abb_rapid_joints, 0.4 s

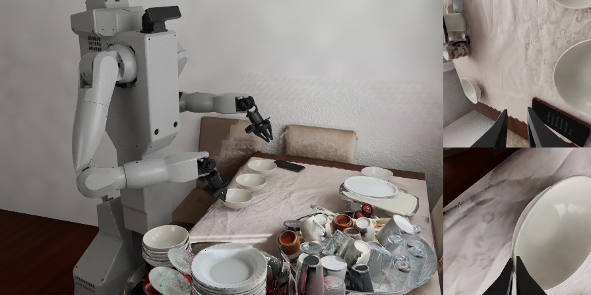R joints -9 -26 51 107 64 16 66, 374 66 60, 12 43 -89, 34 83 45, 4. L joints -41 29 34 -125 -48 -8 55, 360 494 201, 65 0 -76, -76 2 -65, 20. Camera 1336 -1410 935, -52 78 -34, 84 55 0
T_ROB_R: MoveAbsJ [-9.1,-25.7,51.2,107.5,64.3,16.2,66.4], vmax, fine, tool0;
T_ROB_R: g_MoveTo 3.5;
T_ROB_L: MoveAbsJ [-40.8,28.5,34.0,-124.5,-48.0,-7.8,54.8], vmax, fine, tool0;
T_ROB_L: g_MoveTo 19.9;

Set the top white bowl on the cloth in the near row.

T_ROB_R: MoveAbsJ [-9.1,-25.1,51.3,105.5,64.8,17.0,63.6], vmax, fine, tool0;
T_ROB_R: g_MoveTo 0.0;
T_ROB_L: g_MoveTo 20.3;
